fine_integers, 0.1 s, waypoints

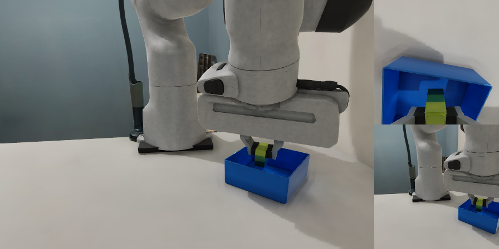R 221 139 66, -27 15 -95, -53 -85 2, 15. Camera 601 -3 233, -95 5 -30, 6 100 -3
22103,13904,6638,-29180,8383,4735,1538

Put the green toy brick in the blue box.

22392,14139,5591,-29039,8319,4649,11
